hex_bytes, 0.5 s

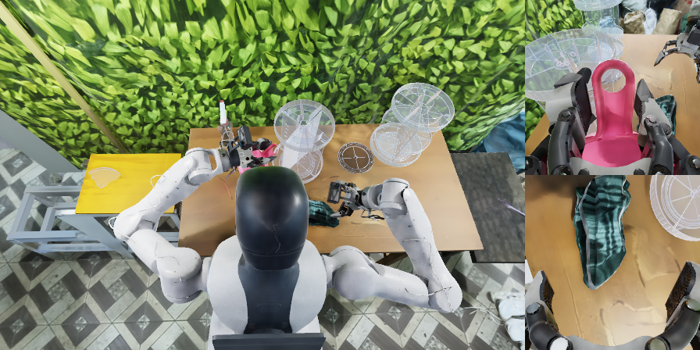R 255 1031 421, -59 76 27, 24 -15 96, 120. L 22 857 528, 96 7 27, 26 8 -96, 41. Camera 1208, -1 89 46, 100 1 0

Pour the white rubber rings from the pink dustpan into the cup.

80080080080080080000645483B7BD7DC5BF7BCFFF
